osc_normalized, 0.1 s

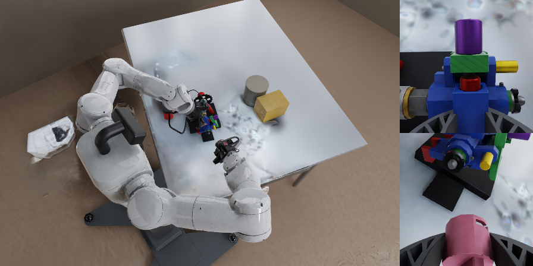R 417 -55 110, 32 71 -63, 91 -4 42, 38. L 410 91 139, 42 -17 -89, -39 -92 -1, 25. Camera -6 -449 1199, 30 41 -86, 81 -59 0

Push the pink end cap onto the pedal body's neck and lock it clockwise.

[-0.014, 0.026, -0.005, 0.041, 0.035, -0.045, 1.00, 0.000, 0.000, 0.000, 0.000, 0.000, 0.000, 1.00]
